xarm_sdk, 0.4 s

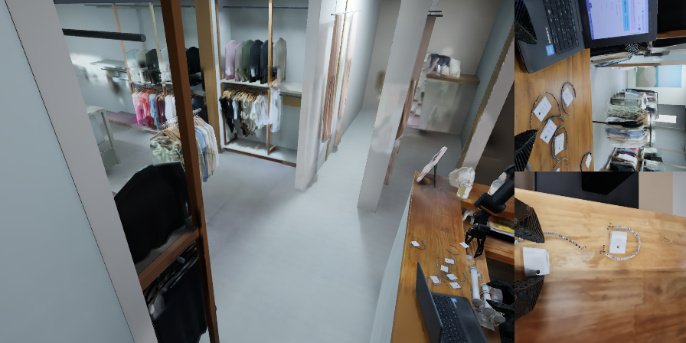R 189 -303 16, 1 50 -87, 100 0 1, 41. L 266 234 265, 96 -11 -27, -11 -99 1, 95. Camera 736 1423 1361, 40 -76 -51, -88 -47 0
right.set_servo_cartesian([189.1, -303.3, 16.2, 179.7, -29.9, 90.0])
right.set_gripper_position(373)
left.set_servo_cartesian([266.5, 234.1, 265.2, 177.8, -74.5, -4.3])
left.set_gripper_position(850)

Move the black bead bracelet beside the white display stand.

right.set_servo_cartesian([189.3, -278.2, 78.0, 179.6, -29.9, 90.1])
right.set_gripper_position(370)
